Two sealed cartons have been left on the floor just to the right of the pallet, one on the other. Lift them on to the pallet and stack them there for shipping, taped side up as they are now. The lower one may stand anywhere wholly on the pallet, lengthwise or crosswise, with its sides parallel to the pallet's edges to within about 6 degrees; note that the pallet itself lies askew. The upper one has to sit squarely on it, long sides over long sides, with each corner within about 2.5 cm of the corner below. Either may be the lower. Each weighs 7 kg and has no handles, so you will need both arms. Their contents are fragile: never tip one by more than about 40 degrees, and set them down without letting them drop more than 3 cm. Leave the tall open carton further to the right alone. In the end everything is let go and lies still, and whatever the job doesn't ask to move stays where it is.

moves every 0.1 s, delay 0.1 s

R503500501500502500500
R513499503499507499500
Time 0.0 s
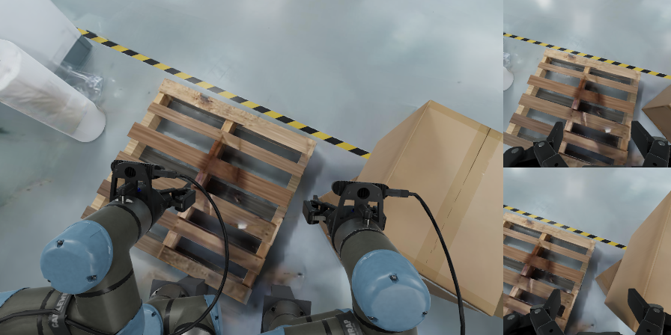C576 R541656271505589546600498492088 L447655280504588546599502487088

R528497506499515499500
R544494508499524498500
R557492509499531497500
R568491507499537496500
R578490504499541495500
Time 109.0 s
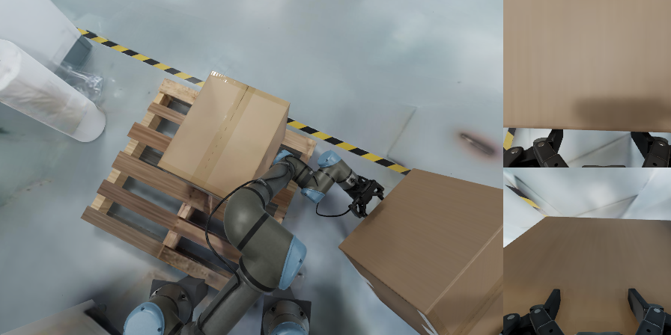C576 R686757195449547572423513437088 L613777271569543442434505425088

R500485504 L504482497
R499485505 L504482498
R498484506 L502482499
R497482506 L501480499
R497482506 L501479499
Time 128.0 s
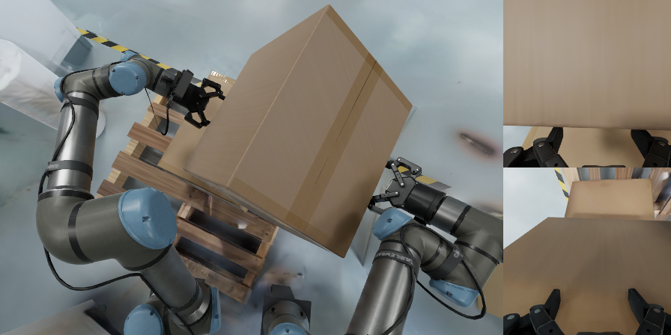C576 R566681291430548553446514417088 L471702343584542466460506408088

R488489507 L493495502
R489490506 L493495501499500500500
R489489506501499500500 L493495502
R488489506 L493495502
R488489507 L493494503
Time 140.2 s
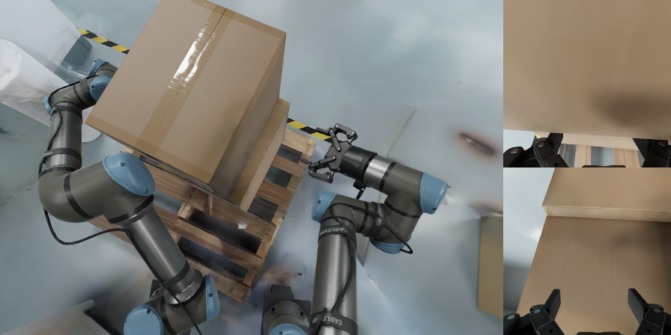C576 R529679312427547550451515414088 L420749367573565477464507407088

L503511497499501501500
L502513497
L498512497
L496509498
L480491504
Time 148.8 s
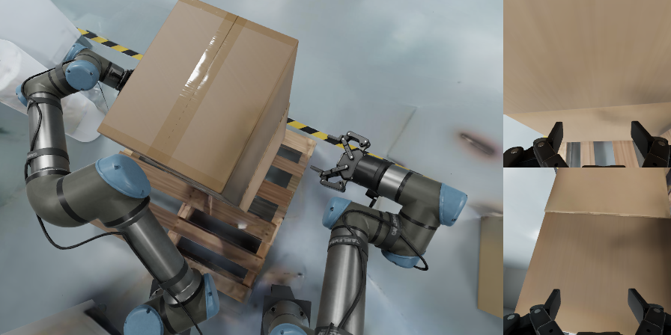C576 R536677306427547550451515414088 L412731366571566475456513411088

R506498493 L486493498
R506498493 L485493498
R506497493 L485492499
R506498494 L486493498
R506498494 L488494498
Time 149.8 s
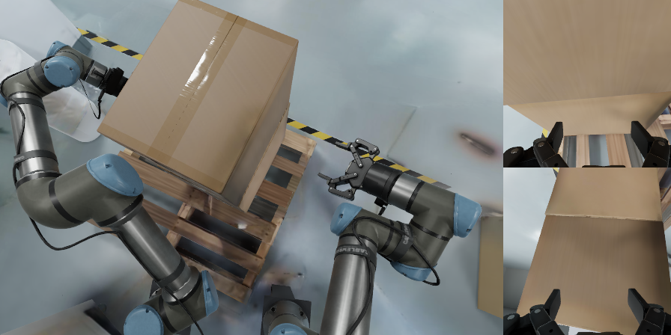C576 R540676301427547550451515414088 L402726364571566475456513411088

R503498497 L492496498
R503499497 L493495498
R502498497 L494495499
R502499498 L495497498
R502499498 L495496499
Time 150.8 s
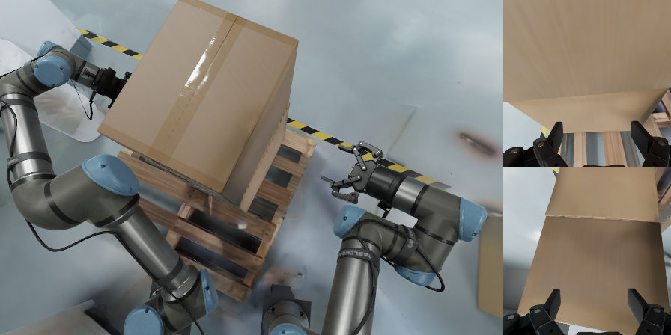C576 R542675298427547550451515414088 L396723362571566475456513411088

R502499499 L497497499
R501499499 L497497499
R501499499 L497497499
L497497499
R501499499 L497496500
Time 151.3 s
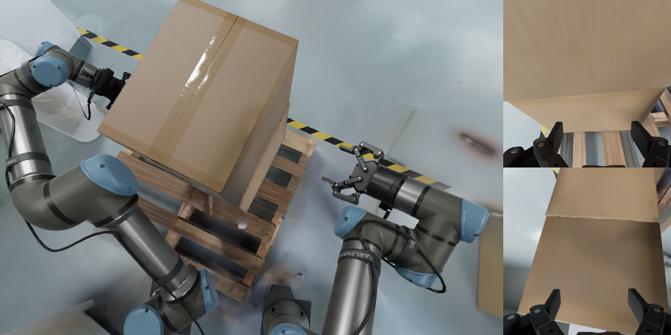C576 R542675298427547550451515414088 L395723362571566475456513411088

R501499499 L497496500
R501499498 L497496500
R501499499 L497498499
R501499499 L497498499
L498498499
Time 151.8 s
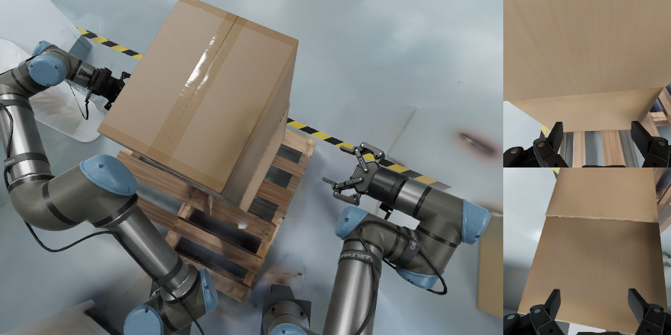C576 R543675298427547550451515414088 L394722362571566475456513411088

L499498499
hold
hold
hold
hold
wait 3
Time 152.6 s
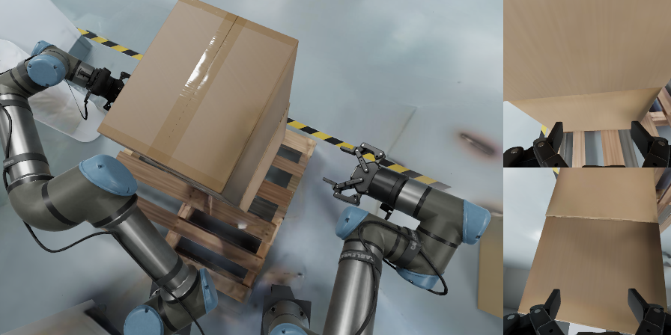C576 R543675297427547550451515414088 L394722361571566475456513411088

hold
hold
hold
hold
hold
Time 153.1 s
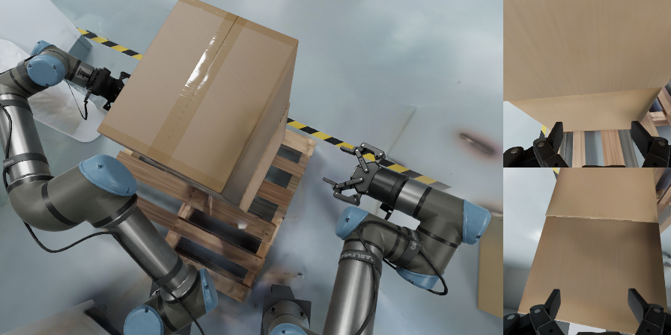C576 R543675297427547550451515414088 L394722361571566475456513411088

hold
hold
hold
hold
hold
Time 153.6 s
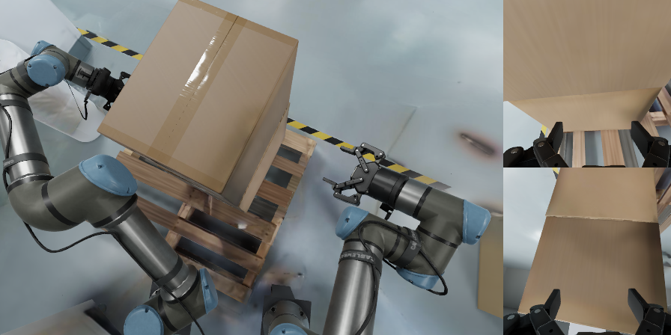C576 R543675297427547550451515414088 L394722361571566475456513411088

done
